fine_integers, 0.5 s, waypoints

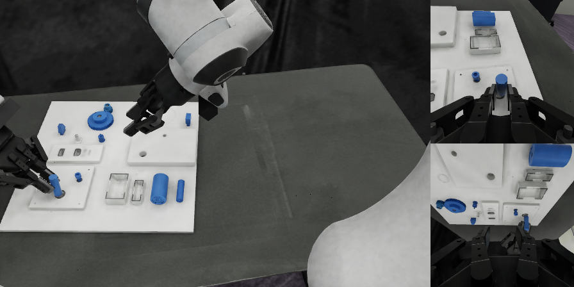R 487 44 148, 11 70 -70, -99 15 0, 40. L 440 233 54, -33 -63 -71, -93 37 10, 15. Camera -120 -5 707, 67 -13 -73, -18 -98 1
48651,4420,14797,-16057,18634,6700,4005,43973,23287,5437,13945,-19606,4521,1507

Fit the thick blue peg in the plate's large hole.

48675,4527,14661,-16129,18679,6696,3998,44180,23160,5243,13853,-19618,4561,0
